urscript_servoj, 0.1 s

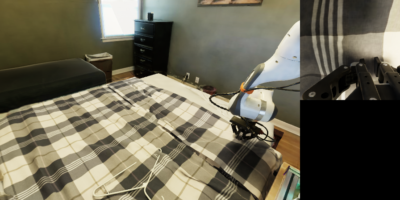R joints -21 24 -13 -148 32 171 24, 316 -279 95, 0 0 -100, 100 0 0, 18. Camera 189 540 721, 65 -56 -52, -63 -77 4
servoj([-0.3730, 0.4261, -0.2338, -2.5749, 0.5539, 2.9761, 0.4236])
rq_move(204)

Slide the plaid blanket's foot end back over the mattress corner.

servoj([-0.4699, 0.5147, -0.2667, -2.4217, 0.5285, 2.8996, 0.3401])
rq_move(254)
